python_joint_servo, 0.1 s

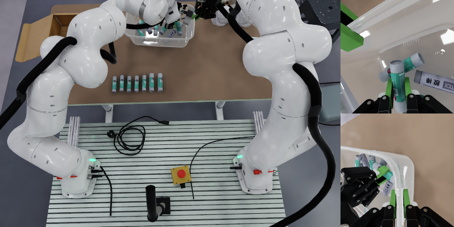R joints 24 26 -17 -98 56 121 -15, 664 -160 97, 6 64 -77, -7 -77 -64, 15. L joints -28 43 -8 -76 6 137 77, 675 -60 45, 25 -20 -95, -89 35 -30, 22. Camera -163 -17 1006, 34 -1 -94, -3 -100 0
right.servo_j([0.417, 0.451, -0.291, -1.713, 0.984, 2.106, -0.256])
right.gripper.move(0.015)
left.servo_j([-0.486, 0.754, -0.148, -1.330, 0.105, 2.399, 1.347])
left.gripper.move(0.022)

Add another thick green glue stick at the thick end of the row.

right.gripper.move(0.000)
left.servo_j([-0.484, 0.733, -0.150, -1.344, 0.103, 2.391, 1.347])
left.gripper.move(0.000)
